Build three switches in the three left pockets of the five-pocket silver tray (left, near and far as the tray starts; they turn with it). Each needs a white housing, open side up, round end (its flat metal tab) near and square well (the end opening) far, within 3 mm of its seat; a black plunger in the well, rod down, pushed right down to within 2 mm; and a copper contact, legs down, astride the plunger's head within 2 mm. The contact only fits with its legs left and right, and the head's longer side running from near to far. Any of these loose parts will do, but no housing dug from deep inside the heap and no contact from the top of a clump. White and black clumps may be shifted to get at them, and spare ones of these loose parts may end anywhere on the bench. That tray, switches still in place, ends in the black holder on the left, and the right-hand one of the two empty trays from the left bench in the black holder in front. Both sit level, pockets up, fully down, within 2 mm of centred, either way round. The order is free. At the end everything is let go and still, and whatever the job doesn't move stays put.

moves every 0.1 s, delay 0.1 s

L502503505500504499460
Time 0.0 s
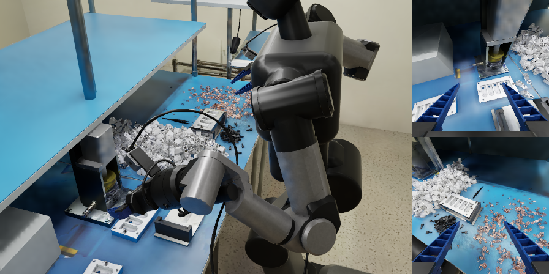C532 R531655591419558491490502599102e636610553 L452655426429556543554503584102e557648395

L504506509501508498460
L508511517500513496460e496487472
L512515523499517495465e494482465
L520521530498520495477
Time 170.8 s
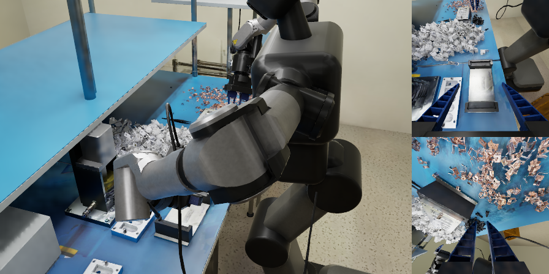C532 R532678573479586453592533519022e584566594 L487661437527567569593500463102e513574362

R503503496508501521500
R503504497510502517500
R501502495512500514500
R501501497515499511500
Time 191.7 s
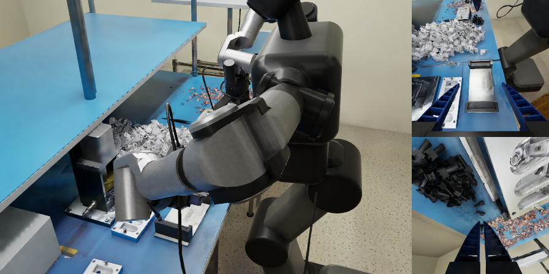C532 R534680577505594533437477574007e559573594 L487661437527567569593500463102e513574362

R471496535517504520500
R474498529514502523500
R477499524511500525500
R484500516506498524500
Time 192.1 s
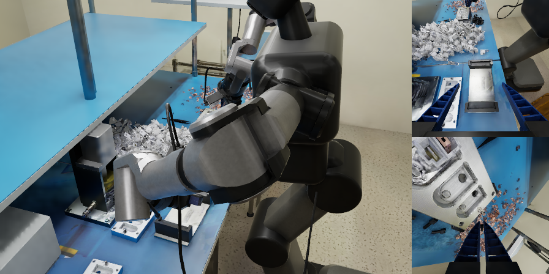C532 R520677592475580555456440567007e559577594 L487661437527567569593500463102e513574362

R486500511503496524500
R490498506500495524500e516509504
R492497503498495524500e516508503
R493494500495492523500
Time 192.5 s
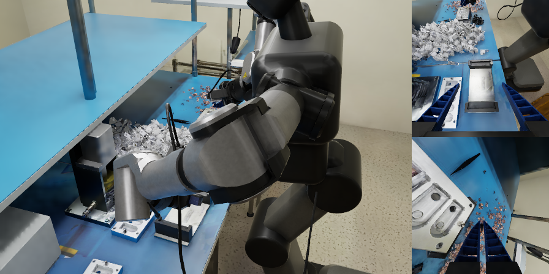C532 R511674595442561554480425563007e565581596 L487661437527567569593500463102e513574362

R495494497493491522500
R497492496492489521500
R496492493490486521500
R498491494488484518500e506497500
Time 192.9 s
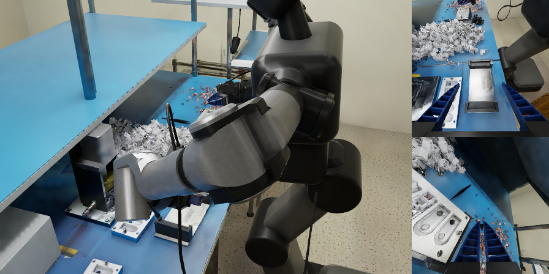C532 R505669591415541535496430571007e573583597 L487661437527567569593500463102e513574362

R498490493487481516500e499499500
R495489491487477514500
R496492490487475511500
R496496489488473506500
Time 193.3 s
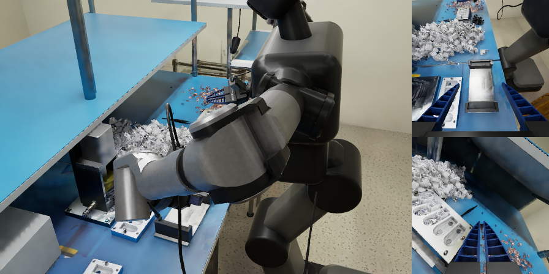C532 R504664585402522499487447584007e574583597 L487661437527567569593500463102e513574362

R496499488488472502500
R494498487489472499500
R494497485491471497500e471512496
R494496484492471495500e468512494
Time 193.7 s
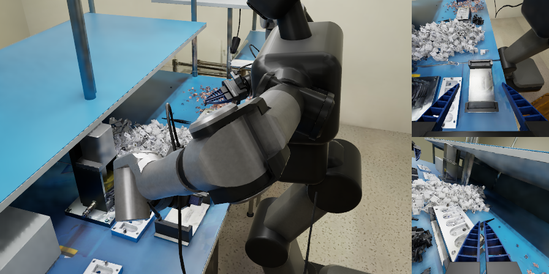C532 R503663578412516456453465581007e568586596 L487661437527567569593500463102e513574362

R495497482493470492500
R495497483494472490500
R495497482496473488500
R497497483498477488500
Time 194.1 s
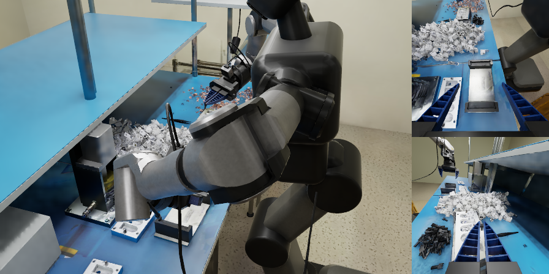C532 R503662570441519422420485557007e556592593 L487661437527567569593500463102e513574362

R496498486500480490500
R497499489501485492500
R497500491501489494500e491507494
R497502492500494497500e498505498
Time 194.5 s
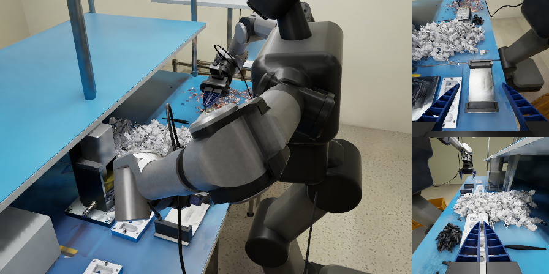C532 R503662564469526409406502533007e547596589 L487661437527567569593500463102e513574362

R493504492
R496504494
R499501497
hold
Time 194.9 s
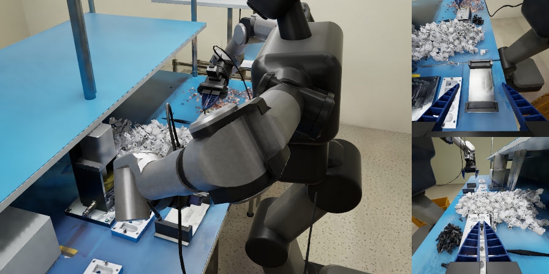C532 R502663562469526408405501532007e547597588 L487661437527567569593500463102e513574362

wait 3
R500502501500503500490
R500503503500506500493
R500502503500504501493
R499501501
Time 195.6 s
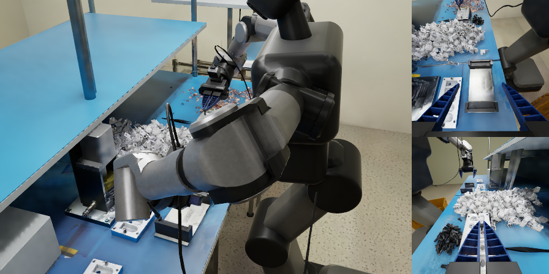C532 R502664562465526410407501536007e548597589 L487661437527567569593500463102e513574362

R499504500
R499505500
R500506500
R500505500
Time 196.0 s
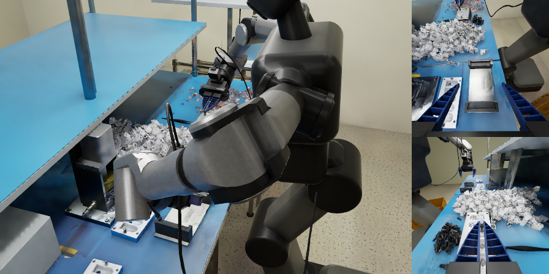C532 R502665562465525410407500536007e548598589 L487661437527567569593500463102e513574362

R501505500e505504501
R501505500e506504502
R500504502
R500504501
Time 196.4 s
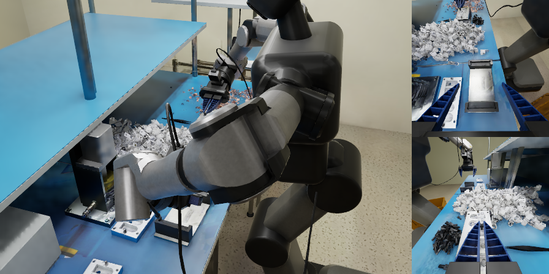C532 R502667562465525410407500536007e549601588 L487661437527567569593500463102e513574362

R499503501
R497503502
R496503502
R495503503
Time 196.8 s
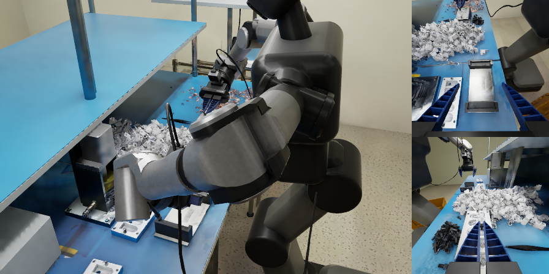C532 R502667562465524409407500536007e550602588 L487661437527567569593500463102e513574362

R495503503
R496503503
R499503501
R501503500
